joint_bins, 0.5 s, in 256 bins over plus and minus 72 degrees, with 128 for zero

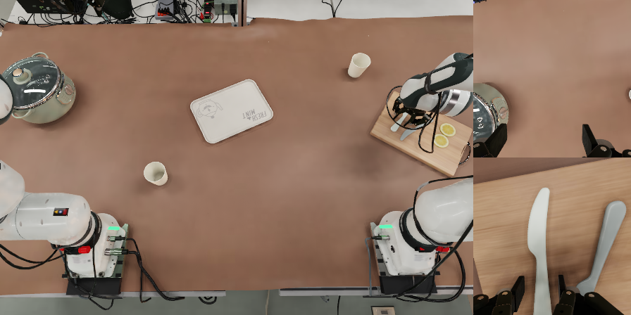R joints -4 15 -7 -147 6 161 26, 435 -622 30, 0 0 -100, -69 -72 0, 44. L joints 0 11 -4 -90 4 102 7, 628 506 389, 2 4 -100, -20 -98 -4, 89. Camera -120 34 1040, 37 1 -93, 0 -100 -1

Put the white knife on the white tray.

128 128 128 128 128 128 129 7 128 128 128 128 128 128 128 255
